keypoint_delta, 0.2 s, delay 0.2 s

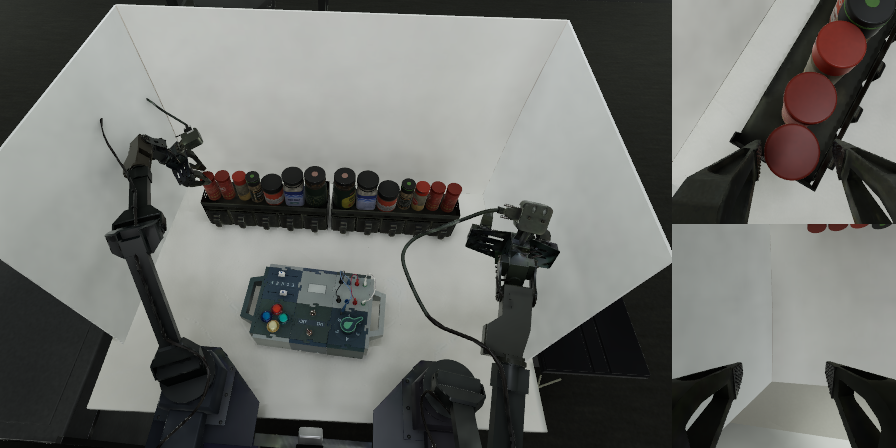R 345 634 416, 29 31 90, -95 0 31, 66. L -398 892 746, 51 83 22, 43 -3 -90, 53. Camera 1096, 0 84 54, 100 0 0

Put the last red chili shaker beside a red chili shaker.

R500500500504501499496500501 L590389452425539470391539460
